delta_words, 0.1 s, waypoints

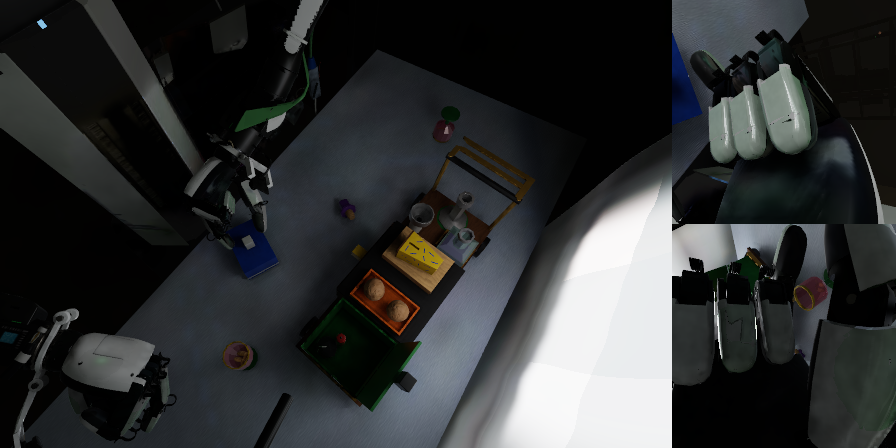R -283 567 -51, 4 94 -34, -100 1 -10, 25, tips 39 93 67, 40 44 72, 23 74 8, 39 72 -5, 53 72 -17. L -177 636 266, 26 87 -43, -86 0 -51, 46, tips 29 -108 73, 30 -36 77, 20 -74 9, 32 -73 -5, 47 -73 -20. Camera 717, 0 91 41, 100 0 0

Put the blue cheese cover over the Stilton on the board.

R right 0 tipaway 0 open 5t500498500i500501500m500500500 L down 8 near 4 tipnear 1 close 2t500499500i500501500
